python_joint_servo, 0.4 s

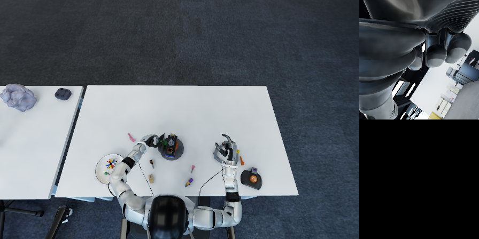R joints 0 -51 -2 -12 17 1 -12, 352 -217 274, 50 84 19, 66 -52 54, 46, tips -38 66 132, -36 125 131, -32 75 77, -47 78 73, -57 81 60. L joints -47 47 -69 27 -22 12 -6, 388 127 57, -3 -71 -71, 99 6 -10, 36, tips 12 73 133, 10 122 131, 14 81 76, 29 84 75, 42 84 66. Camera -6 -28 1121, 48 2 -88, 8 -100 2
right.servo_j([0.005, -0.895, -0.042, -0.209, 0.300, 0.024, -0.204])
right.gripper.move(0.046)
right.move_thumb(-0.038, 0.066, 0.132)
right.move_index(-0.036, 0.125, 0.131)
right.move_middle(-0.032, 0.075, 0.077)
right.move_ring(-0.047, 0.078, 0.073)
right.move_little(-0.057, 0.081, 0.060)
left.servo_j([-0.815, 0.820, -1.210, 0.470, -0.386, 0.203, -0.099])
left.gripper.move(0.036)
left.move_thumb(0.012, 0.073, 0.133)
left.move_index(0.010, 0.122, 0.131)
left.move_middle(0.014, 0.081, 0.076)
left.move_ring(0.029, 0.084, 0.075)
left.move_little(0.042, 0.084, 0.066)

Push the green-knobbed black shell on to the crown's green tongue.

right.gripper.move(0.050)
right.move_thumb(-0.038, 0.067, 0.132)
left.servo_j([-0.807, 0.814, -1.216, 0.474, -0.380, 0.205, -0.100])
left.gripper.move(0.000)
left.move_thumb(0.012, 0.072, 0.133)
